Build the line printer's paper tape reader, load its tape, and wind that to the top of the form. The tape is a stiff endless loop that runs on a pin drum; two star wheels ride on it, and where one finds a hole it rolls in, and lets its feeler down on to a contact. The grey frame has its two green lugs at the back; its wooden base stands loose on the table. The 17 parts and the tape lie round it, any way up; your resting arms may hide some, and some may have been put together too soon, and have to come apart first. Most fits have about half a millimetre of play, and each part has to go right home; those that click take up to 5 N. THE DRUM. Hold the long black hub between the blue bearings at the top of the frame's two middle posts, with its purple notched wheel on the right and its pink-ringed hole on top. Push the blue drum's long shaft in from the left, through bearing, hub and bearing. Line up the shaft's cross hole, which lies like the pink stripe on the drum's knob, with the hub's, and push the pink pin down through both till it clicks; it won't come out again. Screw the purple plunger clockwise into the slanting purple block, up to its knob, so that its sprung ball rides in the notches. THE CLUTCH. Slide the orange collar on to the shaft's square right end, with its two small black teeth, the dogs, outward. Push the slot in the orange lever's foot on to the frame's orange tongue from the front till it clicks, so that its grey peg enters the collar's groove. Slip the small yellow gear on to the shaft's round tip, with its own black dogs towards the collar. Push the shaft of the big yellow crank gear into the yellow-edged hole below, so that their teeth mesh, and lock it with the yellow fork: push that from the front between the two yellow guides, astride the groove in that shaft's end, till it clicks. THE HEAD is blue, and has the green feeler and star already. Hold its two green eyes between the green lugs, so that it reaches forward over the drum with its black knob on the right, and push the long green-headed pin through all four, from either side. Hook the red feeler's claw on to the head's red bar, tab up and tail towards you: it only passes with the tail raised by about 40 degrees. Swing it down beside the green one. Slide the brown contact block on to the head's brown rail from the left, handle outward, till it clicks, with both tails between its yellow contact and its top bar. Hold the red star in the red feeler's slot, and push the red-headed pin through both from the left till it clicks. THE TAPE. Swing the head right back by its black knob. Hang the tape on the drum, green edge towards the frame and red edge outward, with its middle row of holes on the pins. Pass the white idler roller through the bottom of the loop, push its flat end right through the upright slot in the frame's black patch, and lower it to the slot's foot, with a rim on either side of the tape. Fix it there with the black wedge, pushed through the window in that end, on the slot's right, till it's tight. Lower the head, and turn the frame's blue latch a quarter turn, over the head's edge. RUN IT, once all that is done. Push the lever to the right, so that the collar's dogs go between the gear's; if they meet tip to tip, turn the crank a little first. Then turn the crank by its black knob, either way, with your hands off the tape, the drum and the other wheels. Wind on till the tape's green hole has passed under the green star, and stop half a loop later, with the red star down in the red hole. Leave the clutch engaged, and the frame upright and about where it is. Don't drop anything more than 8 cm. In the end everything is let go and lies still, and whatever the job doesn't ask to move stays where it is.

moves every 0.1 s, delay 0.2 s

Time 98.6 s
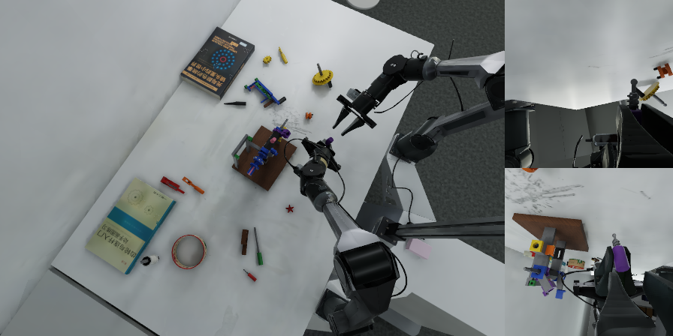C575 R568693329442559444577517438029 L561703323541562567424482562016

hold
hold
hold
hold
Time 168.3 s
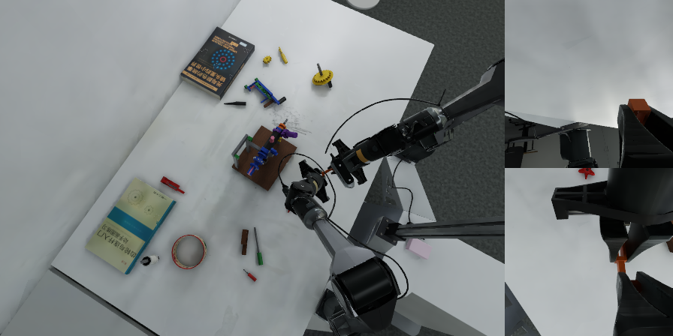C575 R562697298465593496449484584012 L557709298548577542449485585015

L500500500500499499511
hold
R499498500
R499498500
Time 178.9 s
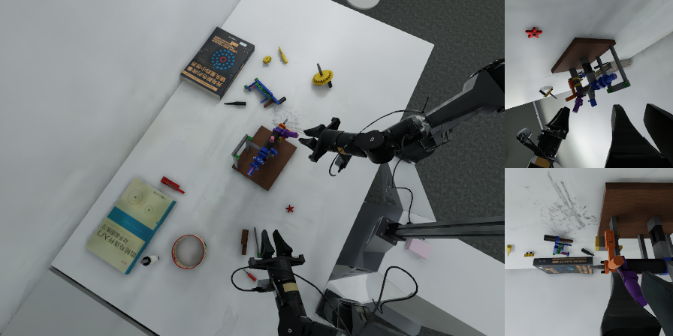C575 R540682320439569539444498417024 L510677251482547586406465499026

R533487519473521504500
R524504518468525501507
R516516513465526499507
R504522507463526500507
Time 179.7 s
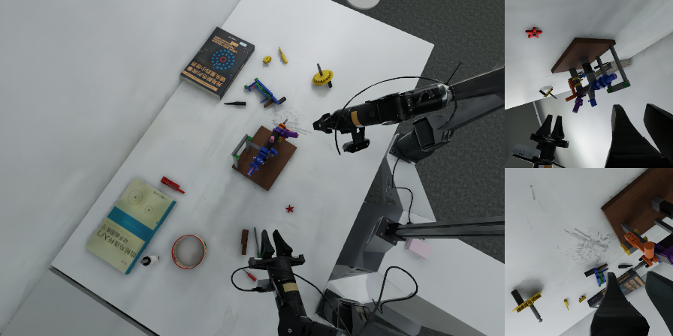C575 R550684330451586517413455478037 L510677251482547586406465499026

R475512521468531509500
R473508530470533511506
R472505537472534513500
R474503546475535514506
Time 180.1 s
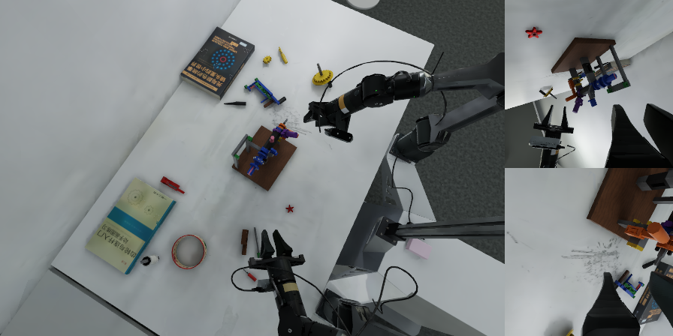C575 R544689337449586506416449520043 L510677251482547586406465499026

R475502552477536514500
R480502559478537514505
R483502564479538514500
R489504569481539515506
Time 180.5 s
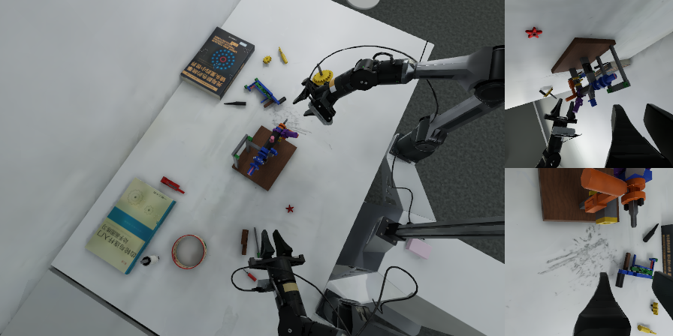C575 R537691353441580507440451563050 L510677251482547586406465499026

R493505573482540514500
R499507577483540514500
R503509579482540514500
R503513578481539515500
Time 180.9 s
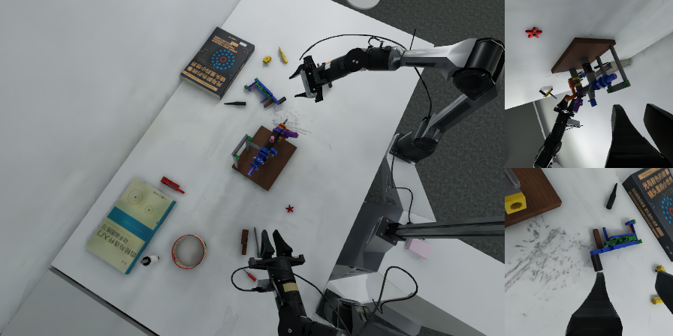C575 R535694376436574519481461590055 L510677251482547586406465499026

R502516577480537515500
R486519564479529517500
R472519551479522519500
R465518535484513517500
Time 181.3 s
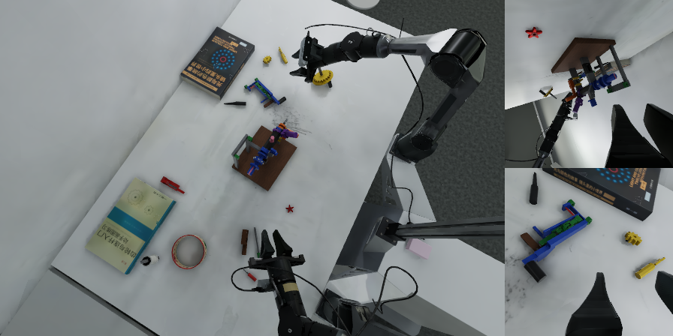C575 R535700401435570530525482595055 L510677251482547586406465499026

R465516524488507514500
R472511514494503509500
R478508508497501505500
R486502503499500503500
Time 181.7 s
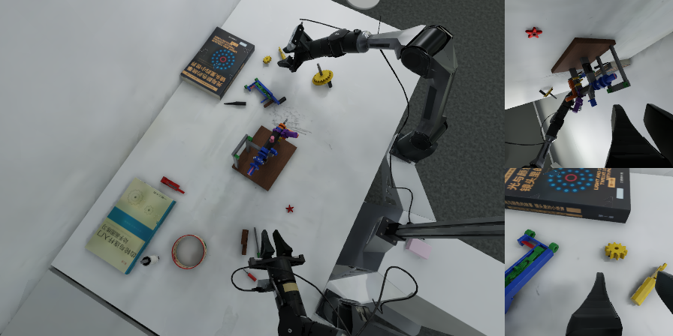C575 R525708412430565530539499592055 L510677251482547586406465499026

R491499500
R494496498
R495496498
R495496498
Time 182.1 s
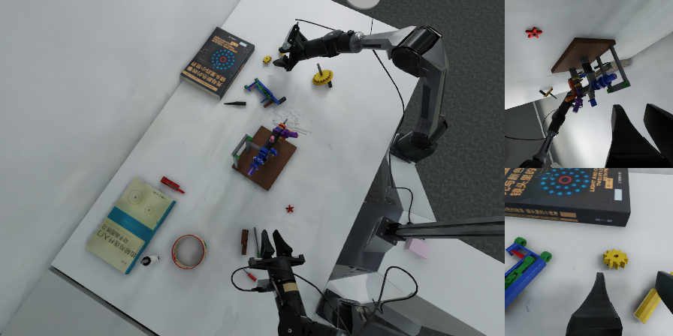C575 R523710413430565530540500592055 L510677251482547586406465499026

R496496498
R496497498
R497498498
R498498498
R499499499
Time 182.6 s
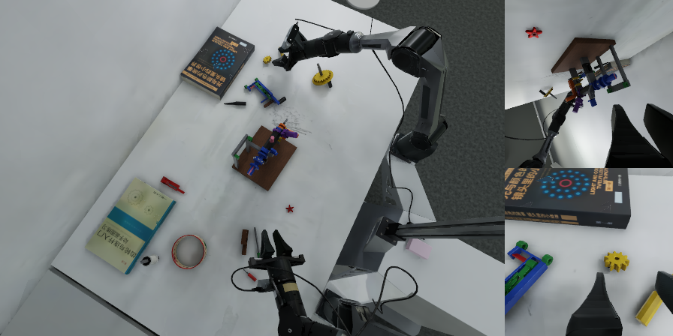C575 R522709413429564530540501592055 L510677251482547586406465499026

hold
hold
hold
hold
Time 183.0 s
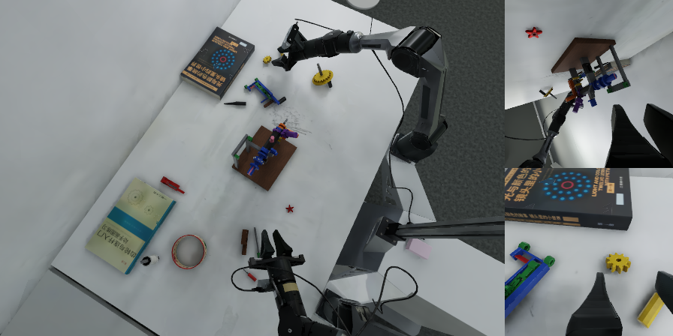C575 R522709413429563530540501592055 L510677251482547586406465499026

hold
R497502501498499496500
R494503502496499492500
R493506502495499488500
R493509500494500486500
R494511500494500485500
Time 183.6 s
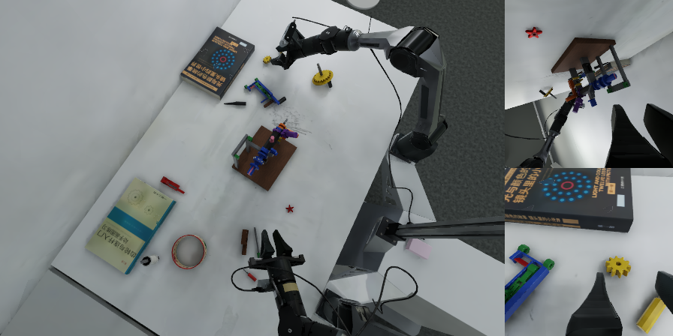C575 R520709414432568527538502592055 L510677251482547586406465499026

R494511501494500485500
R495512502496501489500
R495511503498501493500
R495510504499501496500
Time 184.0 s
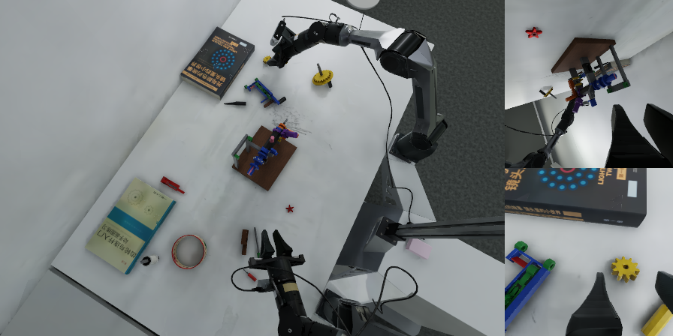C575 R517712414443579521537502593055 L510677251482547586406465499026

R495509504
R497505503
R497505502
R495505503
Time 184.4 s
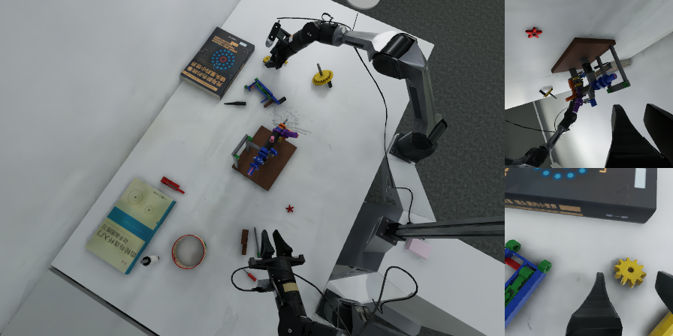C575 R516715414445582519537503593055 L510677251482547586406465499026

R494506503
R496504503
R498502502
R499500502501501500465
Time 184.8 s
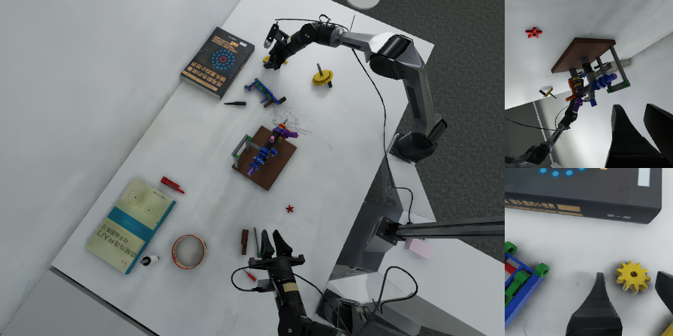C575 R515717414446582519537503593055 L510677251482547586406465499026

R499499502501501500465
R499499502501501500478
R499500502501501500489
R500500502501501500489
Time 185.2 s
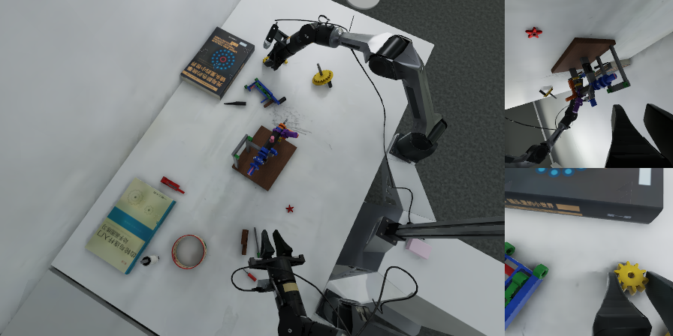C575 R515717415446582520537503593032 L510677251482547586406465499026

R500500502501501500489
R500500501
hold
hold
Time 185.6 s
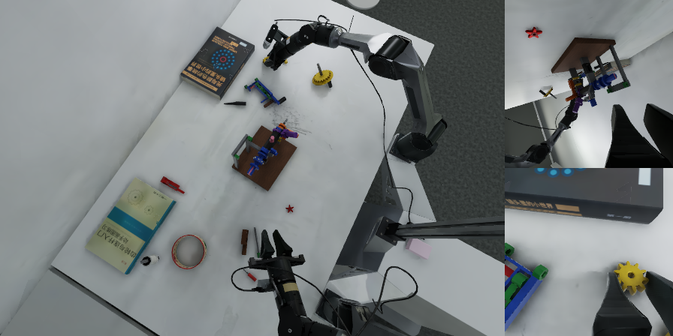C575 R514717415446582520538502593032 L510677251482547586406465499026

hold
hold
hold
hold
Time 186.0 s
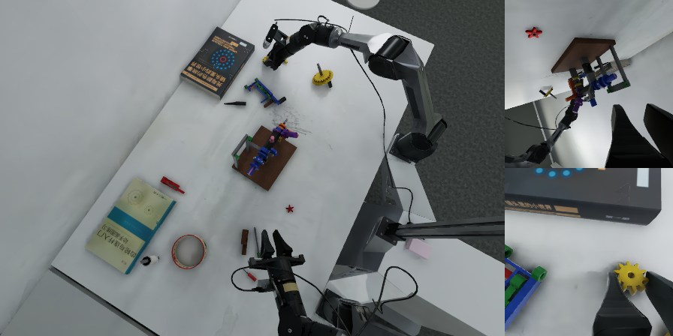C575 R514717415446582521538502592032 L510677251482547586406465499026

hold
R501490499
R501481498499499500490
R501470490495502502490
R500460482491505504490
R500458468483512508490
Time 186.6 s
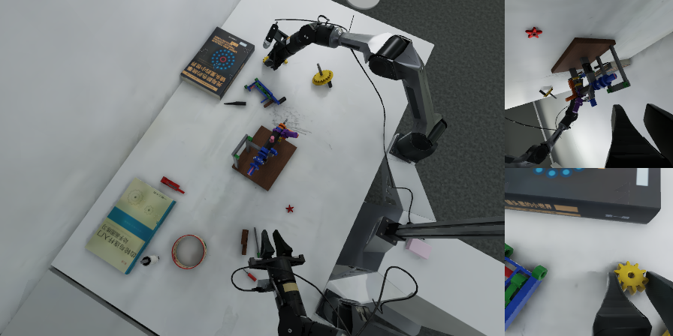C575 R515714414446582519540504592032 L510677251482547586406465499026

R501463454476517510490
R503470442468522511490
R505472437464525511490
R508473437463527510490
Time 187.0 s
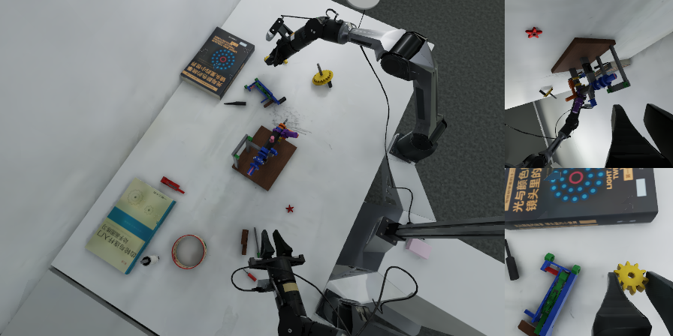C575 R516703400442581510555529578032 L510677251482547586406465499026

R510474439463528510490
R514476441464529508490
R516478444464529507490
R519481445464529506490
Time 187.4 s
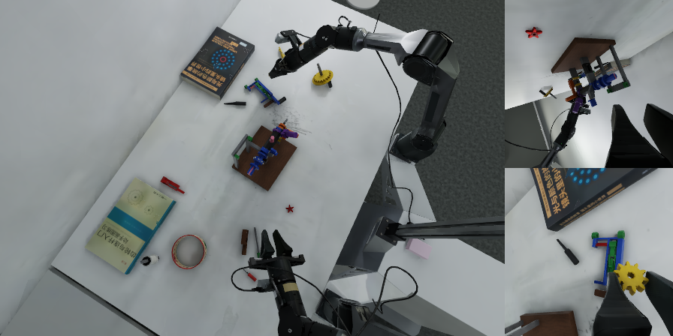C575 R521697379438578497571558539032 L510677251482547586406465499026

R521482447464530505490
R523485449465530504490
R523487451465529503490
R520490455469525502490
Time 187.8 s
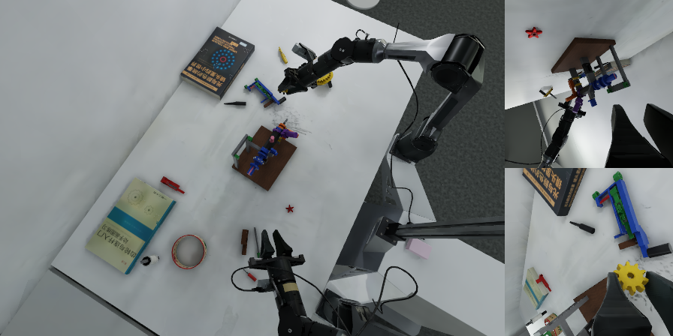C575 R529693362433574490574566490032 L510677251482547586406465499026

R515492458473522501490
R503493465482515501490
R494493470490509501490
R489494478495505502490
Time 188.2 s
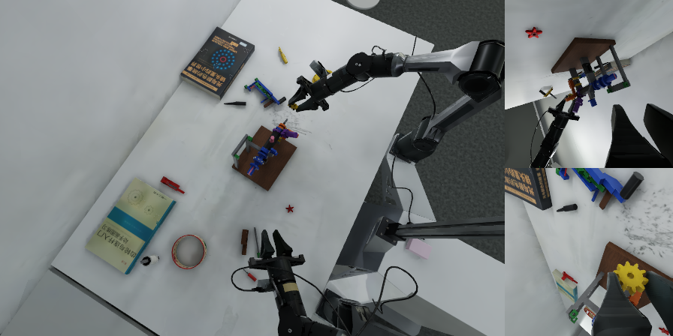C575 R534692349431571486569559459032 L510677251482547586406465499026

R488494482498503502490
R492495490
R495495495
R497495499
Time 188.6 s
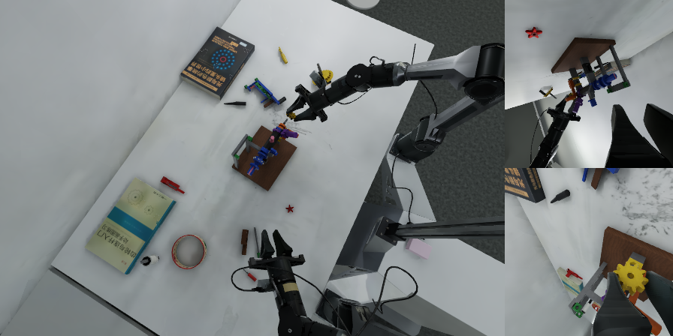C575 R531692343430570487567558455032 L510677251482547586406465499026

R498496500
R498496500
R498495500
R498496500
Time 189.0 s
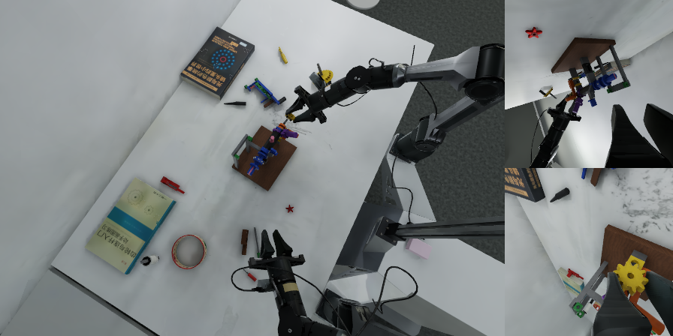C575 R531692342430570487567558454032 L510677251482547586406465499026

R498496500
R498496500
R499497500
R500498500
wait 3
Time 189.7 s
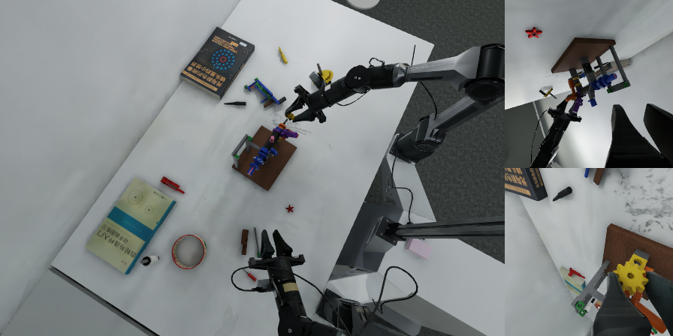C575 R530691343429570487566559454032 L510677251482547586406465499026

hold
R500500499
R500500498
R499500497
R499500496
R498500495
R498500496
R497500496
R496501495
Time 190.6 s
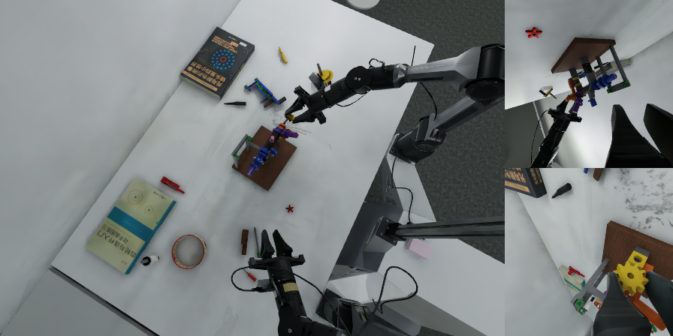C575 R530691341429569486567559454032 L510677251482547586406465499026

R496501495
R496501495
R496501493
R496501492
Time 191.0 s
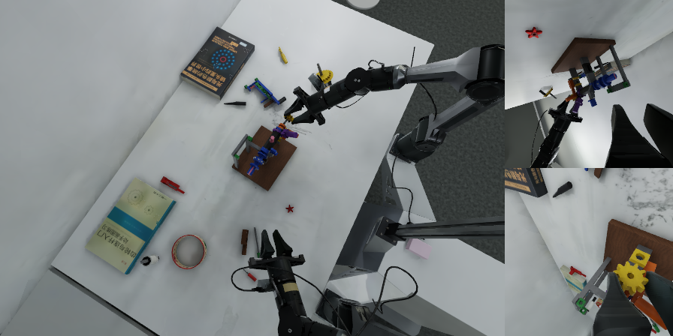C575 R529690341429569488565559453032 L510677251482547586406465499026

R496501491
R495501491
R495501490
R495501488
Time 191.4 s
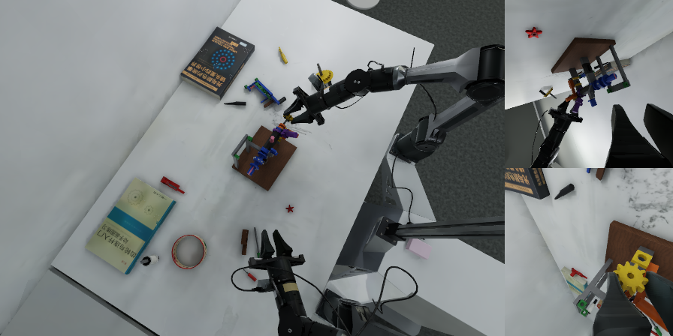C575 R529690341429569489565560453032 L510677251482547586406465499026

R495502487
R500500500500500500490
hold
hold
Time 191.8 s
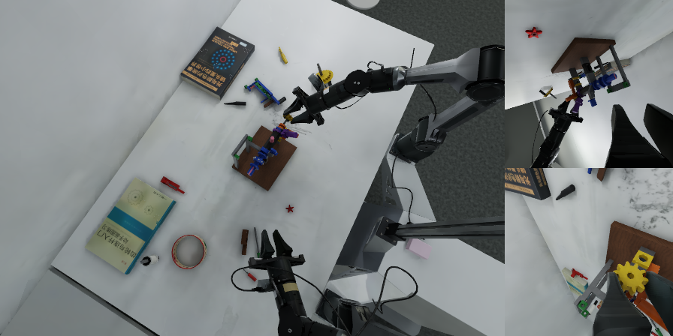C575 R528690341429569490565560453032 L510677251482547586406465499026

hold
R501502500
R503503501
R503504501499498500490
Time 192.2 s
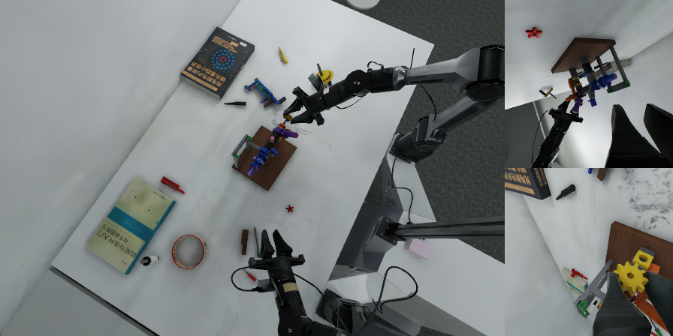C575 R528690341428569490565560454032 L510677251482547586406465499026

R503505499498498499490
R503505498498498499490
R503505498
R503505498
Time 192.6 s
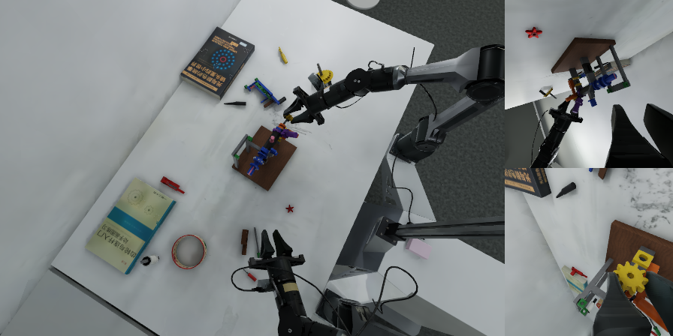C575 R529690341428568488565561454032 L510677251482547586406465499026

R503505498
R503506498
R502505499
R502505499
R502504499
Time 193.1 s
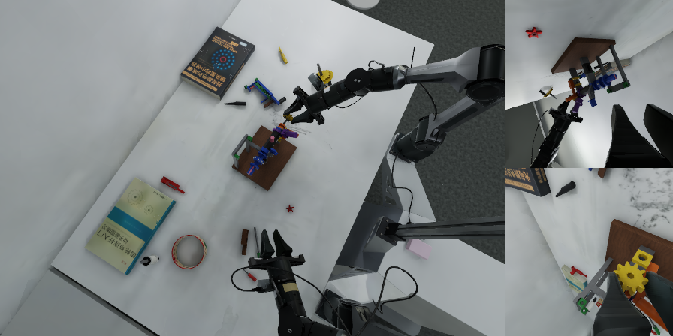C575 R529690341428568488565560454032 L510677251482547586406465499026

R502504499
R501504499
R500503500
hold
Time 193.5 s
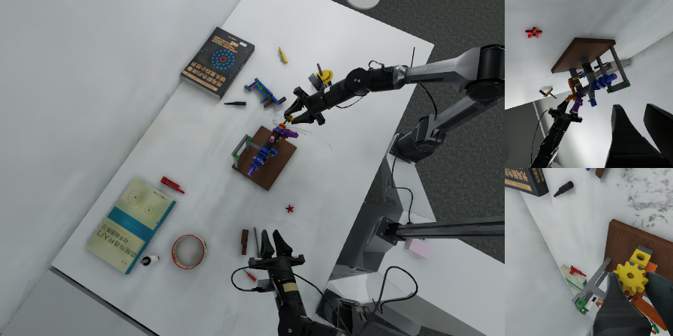C575 R529691341429569487566560454032 L510677251482547586406465499026

hold
hold
hold
hold
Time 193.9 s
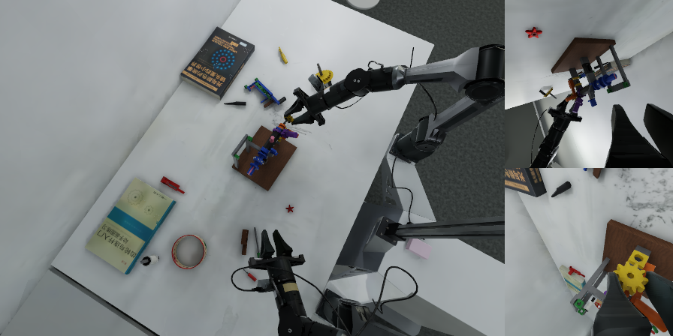C575 R529691340429569487566559454032 L510677251482547586406465499026

R500499502501501500490
R501500504502502499490
R501499504
R501499504
R500498504
R499498503
R499498502
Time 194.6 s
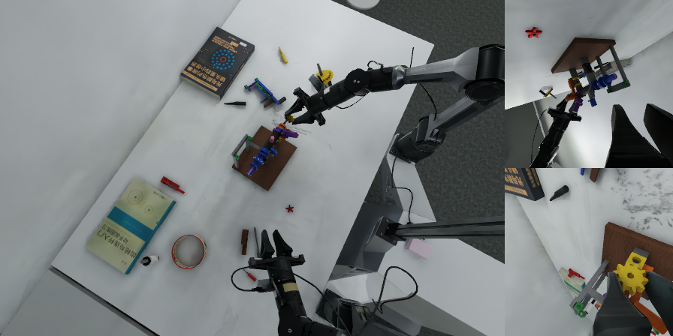C575 R530692341430570488566558453032 L510677251482547586406465499026

R499497502
R499498502
R499498502
R499497501
R499497501
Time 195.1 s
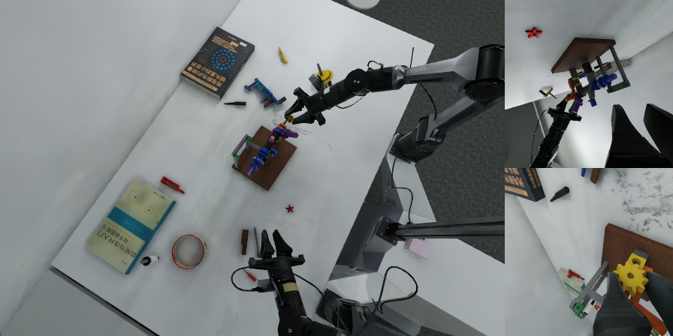C575 R530692341430570488566558453032 L510677251482547586406465499026

R499498500
R499498500
hold
hold
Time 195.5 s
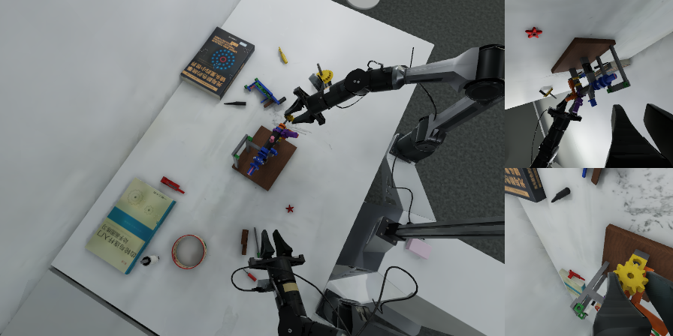C575 R530692342430570489566559453032 L510677251482547586406465499026

hold
hold
R500498500
R500498500501500501490
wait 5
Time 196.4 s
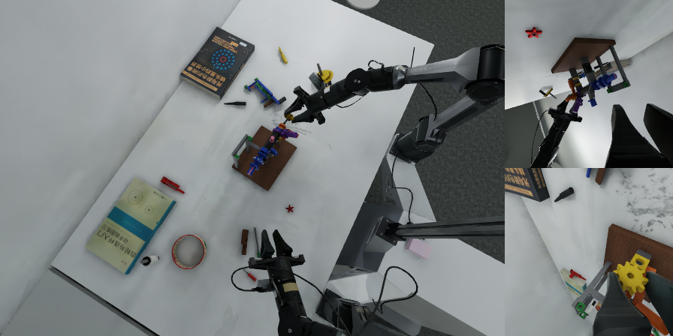C575 R529691342429570490566560454032 L510677251482547586406465499026

R501500498
R500500497499499500490
R499501497
R499501497
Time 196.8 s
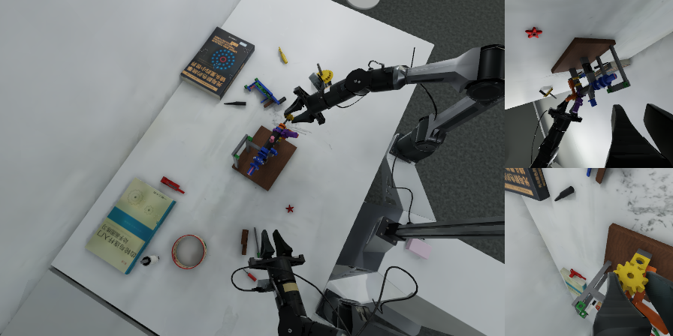C575 R529691342429569489565560454032 L510677251482547586406465499026

R498501496
R498501495
R497501494
R496501495
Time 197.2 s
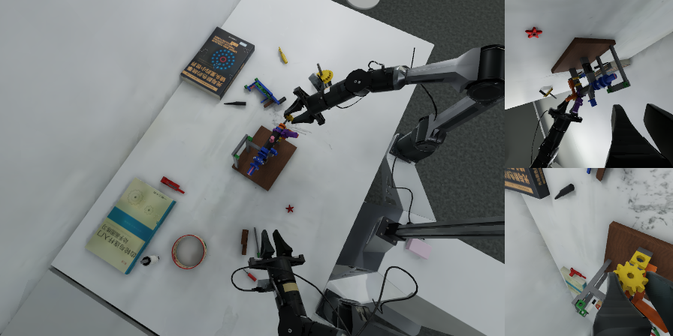C575 R529691341429569489565560454032 L510677251482547586406465499026

R496501494
R496501493
R495501492
R495501493
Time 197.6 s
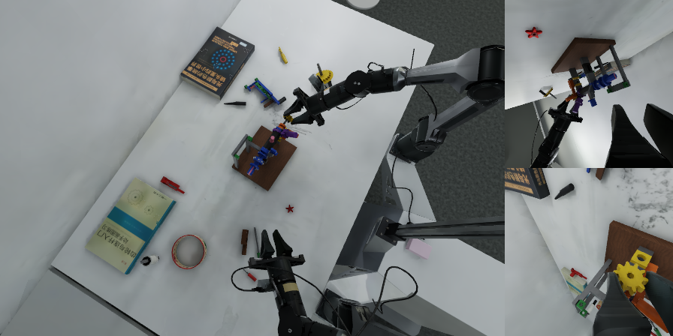C575 R529691340429569490565560454032 L510677251482547586406465499026

R495500492
R495500493
R495500493
R495500493
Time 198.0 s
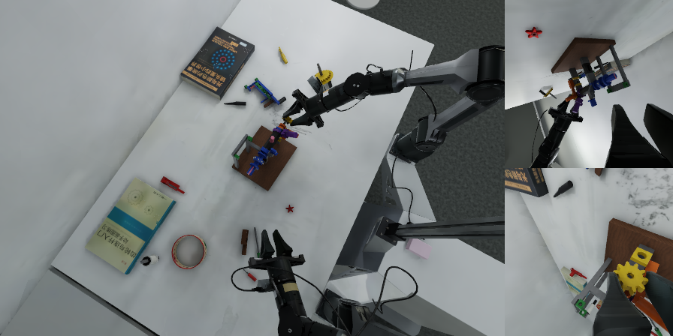C575 R528691339429569490565560453032 L510677251482547586406465499026

R495500493
R496500494
R497500495
R497500496
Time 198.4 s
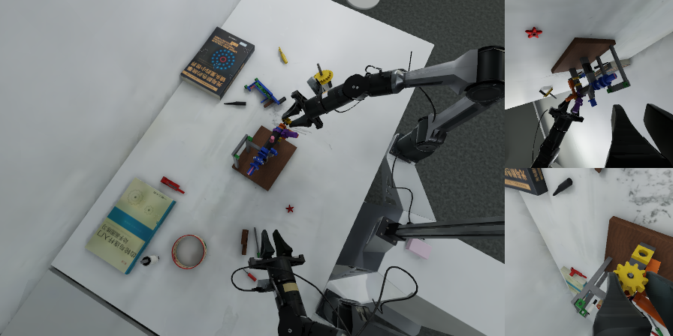C575 R527691338429569490565560453032 L510677251482547586406465499026

R497500496
R498500497
R498500497
R498499498
